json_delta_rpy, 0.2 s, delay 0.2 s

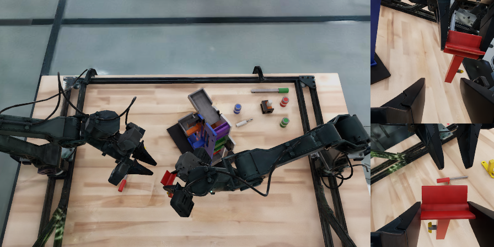R -97 58 226, 14 80 -59, 88 -37 -30, 43. L -57 117 217, -38 -82 -44, -89 18 43, 33. Camera -310 11 1041, 43 1 -90, 0 -100 -1

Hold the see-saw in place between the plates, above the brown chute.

{"right": {"grip": 0.00}, "left": {"position": {"x": -5.6, "y": -0.6, "z": 0.8}, "rotation": {"roll": -1.6, "pitch": -1.3, "yaw": -2.3}}}
